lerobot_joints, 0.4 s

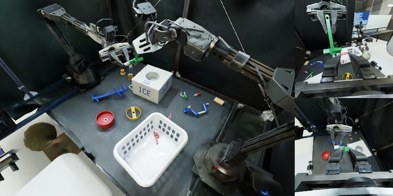R joints -2 -13 1 -12 47 15, 44 -6 377, 18 80 -57, 98 -22 0, 11. L joints 24 -19 45 67 -48 -55, 17 56 304, -34 -94 -2, -94 34 -2, 25. Camera -345 -354 654, 54 42 -73, 62 -79 0
{"right_j1.pos": -2.3, "right_j2.pos": -12.5, "right_j3.pos": 1.2, "right_j4.pos": -12.2, "right_j5.pos": 46.6, "right_j6.pos": 15.0, "right_grip.pos": 18, "left_j1.pos": 23.8, "left_j2.pos": -18.8, "left_j3.pos": 44.5, "left_j4.pos": 66.8, "left_j5.pos": -48.0, "left_j6.pos": -54.8, "left_grip.pos": 40}

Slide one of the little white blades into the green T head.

{"right_j1.pos": -2.6, "right_j2.pos": -12.6, "right_j3.pos": 1.5, "right_j4.pos": -11.8, "right_j5.pos": 46.5, "right_j6.pos": 14.4, "right_grip.pos": 0, "left_j1.pos": 25.5, "left_j2.pos": -17.7, "left_j3.pos": 44.0, "left_j4.pos": 67.4, "left_j5.pos": -49.8, "left_j6.pos": -54.4, "left_grip.pos": 0}
